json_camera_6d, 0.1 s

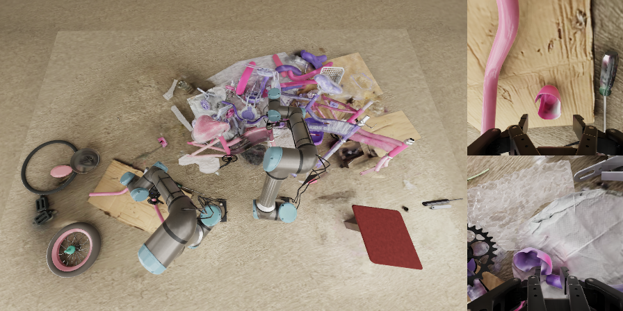R 328 -279 1284, 26 32 91, -95 -11 31, 32. L -456 292 1118, 40 55 73, 63 -74 21, 69. Camera 1248, 2 -25 -97
{"right": {"position": [0.328, -0.279, 1.284], "rotation": [-0.197, 0.940, -0.278, -0.946, -0.107, 0.306], "gripper": 0.032}, "left": {"position": [-0.456, 0.292, 1.118], "rotation": [-0.663, -0.379, 0.645, 0.632, -0.745, 0.213], "gripper": 0.069}}

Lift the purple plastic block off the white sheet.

{"right": {"position": [0.330, -0.278, 1.287], "rotation": [-0.198, 0.940, -0.278, -0.946, -0.109, 0.307], "gripper": 0.032}, "left": {"position": [-0.456, 0.292, 1.118], "rotation": [-0.663, -0.379, 0.645, 0.632, -0.745, 0.213], "gripper": 0.069}}
